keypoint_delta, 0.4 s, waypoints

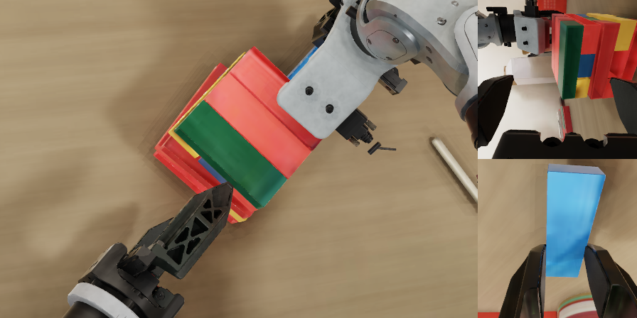R 292 662 212, 10 99 12, -77 0 64, 27. L 155 607 64, 63 21 75, -13 98 -16, 82. Camera 703, 29 94 16, 96 -29 0

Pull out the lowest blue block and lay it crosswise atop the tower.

R498467500496500502503499497 L500508500499504500500496501
